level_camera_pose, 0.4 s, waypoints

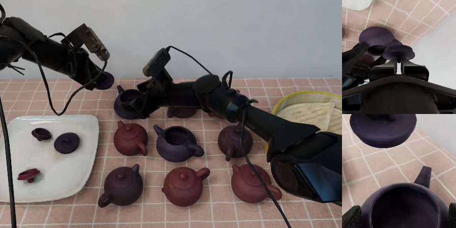R -102 503 534, -81 43 40, 44 -1 90, 68. L -181 442 550, 49 75 45, -54 -15 83, 6. Camera 554, -1 73 69, 100 1 0
R475626384419543540544499590068 L455610388549575545446485583006

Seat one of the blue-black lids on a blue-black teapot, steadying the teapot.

R475627383420544540544499590069 L460613390555573542452486587001
